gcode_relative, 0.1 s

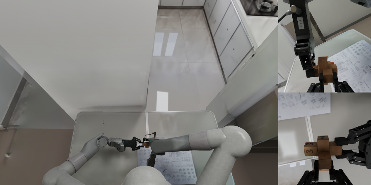R 335 -35 216, 33 17 -93, 2 98 19, 18. L 308 4 199, -8 -99 -7, -92 11 -38, 17. Camera 79 29 1342, 48 -1 -88, -2 -100 0

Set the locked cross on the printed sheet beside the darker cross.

T1 G91 G1 X-0.3 Y-0.3 Z-1.2 A0.0 B1.9 C0.1 S2.8
T2 G91 G1 X0.0 Y0.0 Z0.0 A-0.3 B-1.3 C-0.4 S2.8
